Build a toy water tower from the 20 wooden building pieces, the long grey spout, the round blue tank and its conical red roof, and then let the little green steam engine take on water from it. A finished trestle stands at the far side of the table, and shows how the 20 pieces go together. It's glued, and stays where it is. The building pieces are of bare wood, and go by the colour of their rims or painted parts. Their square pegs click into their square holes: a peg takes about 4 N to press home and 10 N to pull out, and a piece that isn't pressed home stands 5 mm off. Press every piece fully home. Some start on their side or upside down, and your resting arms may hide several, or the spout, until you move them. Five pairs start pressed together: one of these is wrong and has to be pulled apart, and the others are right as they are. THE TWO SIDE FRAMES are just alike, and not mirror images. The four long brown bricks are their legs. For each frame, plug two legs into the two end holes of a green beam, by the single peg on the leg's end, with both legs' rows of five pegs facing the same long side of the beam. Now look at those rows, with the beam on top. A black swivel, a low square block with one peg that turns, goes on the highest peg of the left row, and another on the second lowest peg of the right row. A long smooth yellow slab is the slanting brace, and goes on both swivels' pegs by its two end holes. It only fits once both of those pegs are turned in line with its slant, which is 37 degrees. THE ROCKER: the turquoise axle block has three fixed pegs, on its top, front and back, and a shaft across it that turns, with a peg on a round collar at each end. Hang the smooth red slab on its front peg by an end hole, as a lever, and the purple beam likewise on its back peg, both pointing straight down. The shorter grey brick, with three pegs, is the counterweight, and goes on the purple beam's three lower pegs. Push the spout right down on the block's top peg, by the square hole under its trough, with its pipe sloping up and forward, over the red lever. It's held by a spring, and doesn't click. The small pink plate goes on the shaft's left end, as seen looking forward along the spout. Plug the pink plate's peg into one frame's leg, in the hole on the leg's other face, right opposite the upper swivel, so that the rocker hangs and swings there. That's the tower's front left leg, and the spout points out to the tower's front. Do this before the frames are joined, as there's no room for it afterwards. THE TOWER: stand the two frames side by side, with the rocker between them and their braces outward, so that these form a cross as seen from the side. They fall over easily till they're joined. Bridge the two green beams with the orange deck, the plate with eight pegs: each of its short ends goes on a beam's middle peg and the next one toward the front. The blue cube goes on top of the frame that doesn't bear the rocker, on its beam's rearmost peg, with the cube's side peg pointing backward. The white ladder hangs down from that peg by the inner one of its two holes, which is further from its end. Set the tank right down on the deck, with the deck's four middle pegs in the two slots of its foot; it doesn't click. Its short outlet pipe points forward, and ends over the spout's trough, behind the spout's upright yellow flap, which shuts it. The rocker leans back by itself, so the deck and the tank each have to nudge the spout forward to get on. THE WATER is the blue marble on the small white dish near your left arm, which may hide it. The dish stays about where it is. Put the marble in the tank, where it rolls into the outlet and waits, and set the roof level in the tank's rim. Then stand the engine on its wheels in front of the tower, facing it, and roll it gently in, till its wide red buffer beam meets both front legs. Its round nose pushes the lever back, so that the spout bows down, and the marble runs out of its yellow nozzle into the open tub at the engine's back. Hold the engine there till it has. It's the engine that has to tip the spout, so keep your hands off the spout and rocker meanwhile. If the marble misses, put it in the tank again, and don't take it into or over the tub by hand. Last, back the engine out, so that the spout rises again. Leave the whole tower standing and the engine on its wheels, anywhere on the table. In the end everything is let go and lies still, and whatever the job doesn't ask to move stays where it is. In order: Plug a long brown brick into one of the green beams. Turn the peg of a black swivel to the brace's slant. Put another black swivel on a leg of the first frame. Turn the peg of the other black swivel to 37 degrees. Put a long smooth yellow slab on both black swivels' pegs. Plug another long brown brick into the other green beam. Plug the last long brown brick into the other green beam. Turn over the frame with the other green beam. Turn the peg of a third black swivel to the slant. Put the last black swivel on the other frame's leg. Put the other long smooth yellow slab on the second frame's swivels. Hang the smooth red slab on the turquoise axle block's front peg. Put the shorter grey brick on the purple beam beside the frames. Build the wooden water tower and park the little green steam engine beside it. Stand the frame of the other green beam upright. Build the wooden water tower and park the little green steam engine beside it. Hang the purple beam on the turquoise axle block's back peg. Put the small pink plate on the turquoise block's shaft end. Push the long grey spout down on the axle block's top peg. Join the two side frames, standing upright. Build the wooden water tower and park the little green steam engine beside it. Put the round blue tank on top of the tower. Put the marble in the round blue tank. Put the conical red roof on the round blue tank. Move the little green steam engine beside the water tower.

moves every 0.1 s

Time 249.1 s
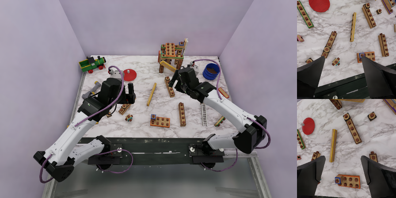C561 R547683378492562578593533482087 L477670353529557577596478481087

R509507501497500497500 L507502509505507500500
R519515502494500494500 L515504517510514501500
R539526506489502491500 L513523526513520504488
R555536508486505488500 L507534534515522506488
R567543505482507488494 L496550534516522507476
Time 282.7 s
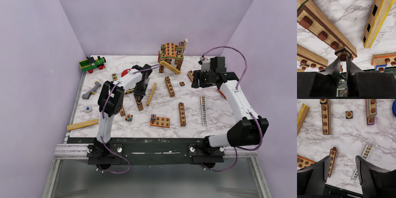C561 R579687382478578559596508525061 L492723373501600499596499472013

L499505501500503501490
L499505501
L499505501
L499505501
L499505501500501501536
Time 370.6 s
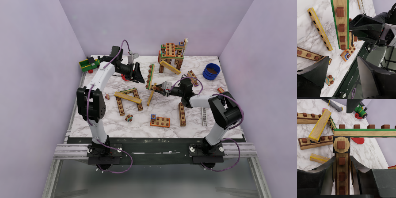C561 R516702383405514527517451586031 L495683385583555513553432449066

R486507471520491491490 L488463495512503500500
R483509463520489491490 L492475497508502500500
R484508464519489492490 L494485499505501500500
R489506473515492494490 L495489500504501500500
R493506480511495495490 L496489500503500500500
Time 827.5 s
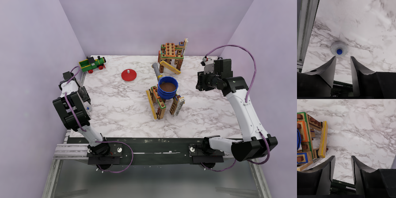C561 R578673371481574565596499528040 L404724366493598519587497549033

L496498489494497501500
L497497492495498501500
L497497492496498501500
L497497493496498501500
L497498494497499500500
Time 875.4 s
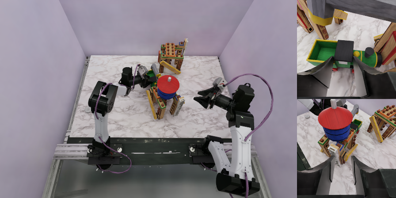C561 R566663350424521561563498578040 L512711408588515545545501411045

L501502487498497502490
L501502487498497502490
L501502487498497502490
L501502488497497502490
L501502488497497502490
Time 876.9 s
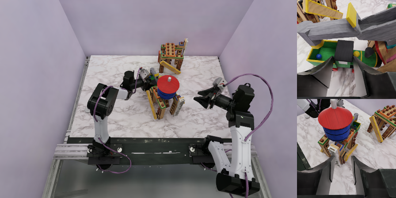C561 R566663350424521561563498578040 L514710402587516547547502412045

L497503496497499501490
L498502497
L499502497
L499502497
L499502497
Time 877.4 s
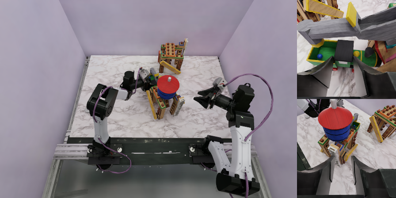C561 R566663350424521561563498578040 L514710402586517548548502412045

L499502498
L500502498
L500502498
L500502498
L500502498
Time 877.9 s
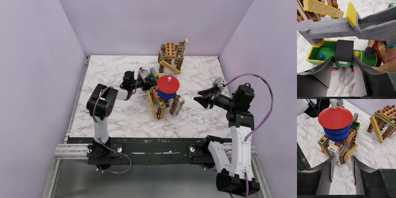C561 R566663350424521561563498578040 L514710402586518548548502412045

L500502498
L500502498
L501502498
L501502497
L501502497
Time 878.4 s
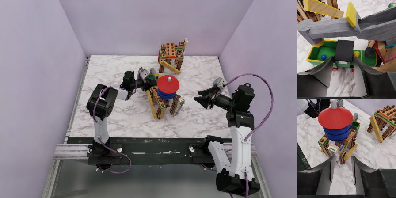C561 R566663350424521561563498578040 L514710402586518548548502412045

L501502498
L501502498
L501502498
L501502498
L501502498
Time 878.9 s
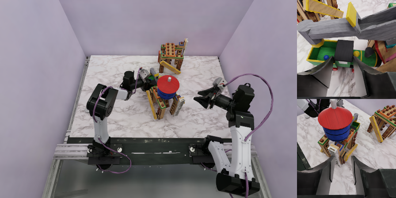C561 R566663350424521561563498578040 L514711402586518547548501412045

L500502499
hold
hold
L501501498
L501501499
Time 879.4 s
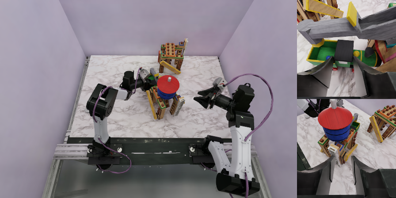C561 R566663350424521561563498578040 L513711402586518547548501412045

hold
hold
hold
hold
hold
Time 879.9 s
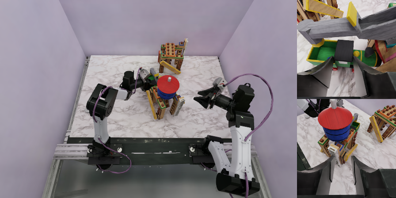C561 R566663350424521561563498578040 L513711402586518547548501412045

hold
hold
hold
hold
hold
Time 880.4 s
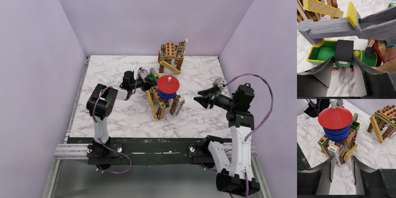C561 R566663350424521561563498578040 L513711402586518547548501412045

hold
hold
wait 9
L499500502
L497500505
L496500507500501501490
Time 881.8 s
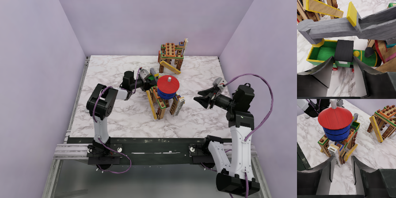C561 R566663350424521561563498578040 L513711402586518547548501412045

L495500510
L494500513
L494500516
L493500519
L492500522
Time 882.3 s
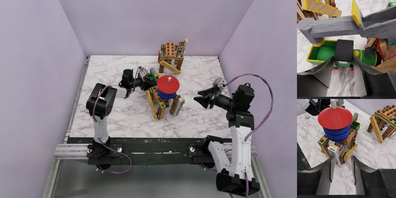C561 R566663350424521561563498578040 L513710402589519543543499410045

L491500525501496501490
L490500527502495501490
L490501529502494501490
L488501532503493501490
L487501536504492501490
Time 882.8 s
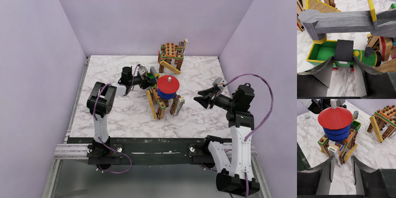C561 R566663350424521561563498578040 L512710405590519539540497408045

L486501537504492502490
L486501537504491502490
L486501537504491502490
L485500537505491502490
L485500537506490502490
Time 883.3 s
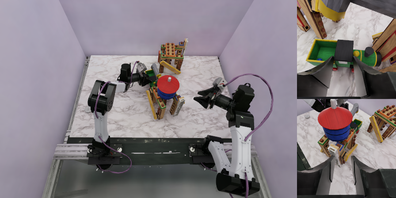C561 R566663350424521561563498578040 L510710410591518538540495408045

L487500532506491502490
L489500528506491502490
L490500526506491502490
L490500525506490502490
L490500525506490502490
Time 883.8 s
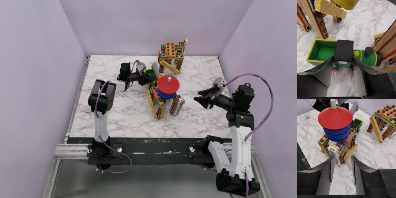C561 R566663350424521561563498578040 L510710412591518538539495408045

L490500525506490503490
L490500524505490502490
L491500520505491502490
L492499515503492502490
L494499511502494502490
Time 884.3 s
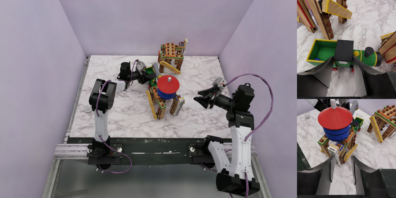C561 R566663350424521561563498578040 L509711416589518542543500410045

L494499508501495501490
L495499506501496501490
L496498504
L497499503
L497499502
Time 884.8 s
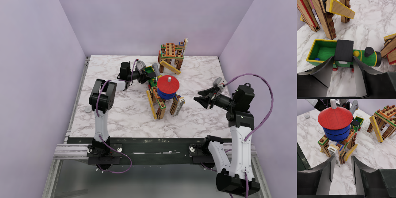C561 R566663350424521561563498578040 L508711417588518545546500411045

L498499502
L498499501
L498499501
hold
hold
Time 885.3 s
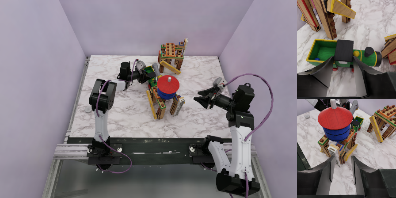C561 R566663350424521561563498578040 L508711417587518546546500411045

hold
hold
hold
L499499499500500500534
L499499499500500500534
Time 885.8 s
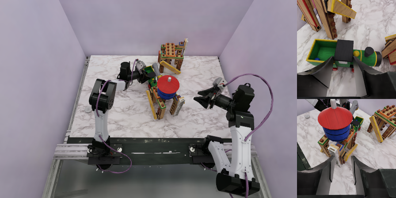C561 R566663350424521561563498578040 L507711418586519547547500412060

L499499499500500500532
L503495497502502499500
L506495496502503499500
L507494496502503499500
L507494496502503499500
L506494496502503499500
L505494497502503499500
L504494497502502499500
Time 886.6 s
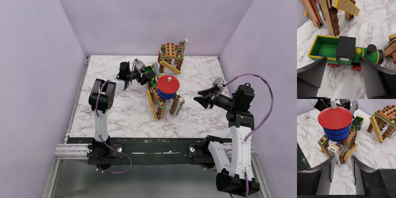C561 R566663350424521561563498578040 L506712419585520548549500413077

L504495497502502499500
L503495498
L502496499
L502497499
hold
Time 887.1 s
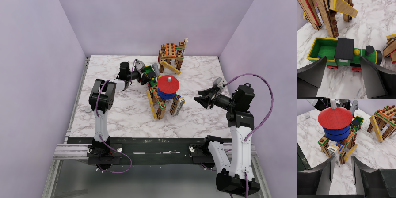C561 R566663350424521561563498578040 L507711418587519546547500412077

hold
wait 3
L493498497497499501500
L488496493494498502500
L476484485491492503500
L467473477489487505500
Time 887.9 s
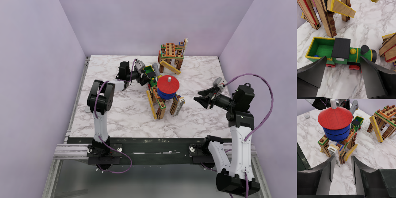C561 R566663350424521561563498578040 L505708414586521547548498412077

L458466462487480507500
L453462452486475508500
L450476439484473509500
L449492432482472510500
L443514432479472511500
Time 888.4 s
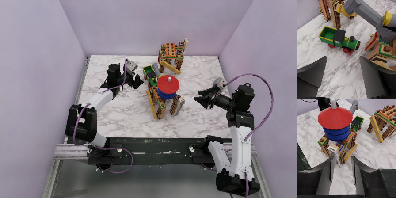C561 R566663350424521561563498578040 L490687392570529565568498427077

L439528433478472512500
L432536440477473513500
L426540445477473513500
L418538454477472513500
L415539457476472512500
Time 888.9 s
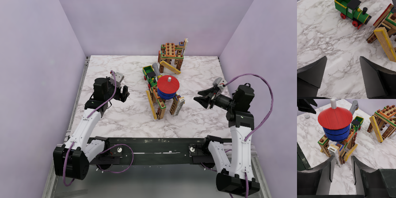C561 R566663350424521561563498578040 L466689371544546577587498451077

L419534458477473511500
L424531457477475509500
L438526458480479507500
L450520460482482505500
L465513468486486503500
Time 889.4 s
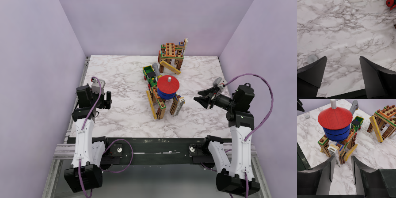C561 R566663350424521561563498578040 L441695357516561578598499480077

L474508476489489502500
L484505486492493502500
L489502492494496502500
L493500497495498502500
L493499499496498501500
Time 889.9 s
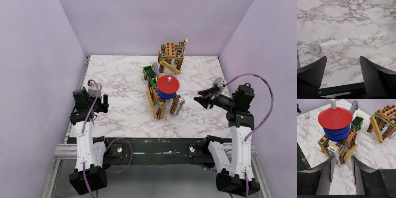C561 R566663350424521561563498578040 L437697353511565575599499486077

L493498500497498501500
L493498500497498501500
L494498501498498501500
L496499501
L498500500
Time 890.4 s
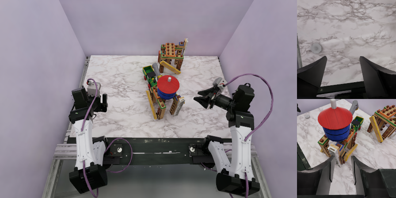C561 R566663350424521561563498578040 L436696353509567574599500487077

hold
hold
hold
hold
hold
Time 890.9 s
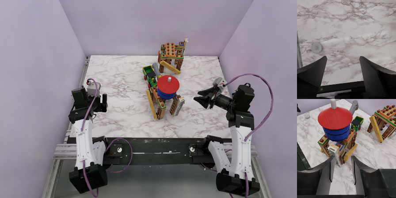C561 R566663350424521561563498578040 L435696352509567573599500488077

hold
hold
hold
hold
hold
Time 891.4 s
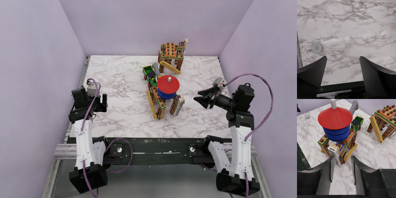C561 R566663350424521561563498578040 L435696352509567573599500488077

hold
hold
hold
hold
hold
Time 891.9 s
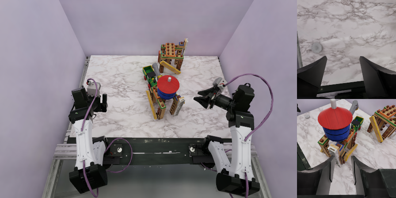C561 R566663350424521561563498578040 L435696352509567573599500488077

done
